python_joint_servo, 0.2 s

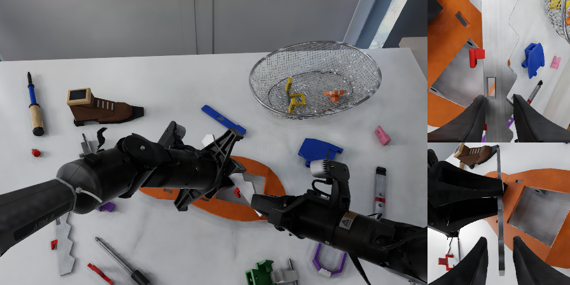R joints 12 102 -28 -53 -52 71, 323 -97 106, 53 72 -44, 29 -64 -71, 24. L joints -36 117 -73 -70 26 -10, 381 -49 99, 30 -64 -70, 41 -58 70, 28. Camera 83 -6 643, 56 -2 -83, -3 -100 0
right.servo_j([0.207, 1.781, -0.485, -0.933, -0.909, 1.233])
right.gripper.move(0.024)
left.servo_j([-0.621, 2.038, -1.279, -1.222, 0.453, -0.169])
left.gripper.move(0.028)

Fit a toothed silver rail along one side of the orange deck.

right.servo_j([0.223, 1.801, -0.500, -0.906, -0.904, 1.220])
left.gripper.move(0.000)
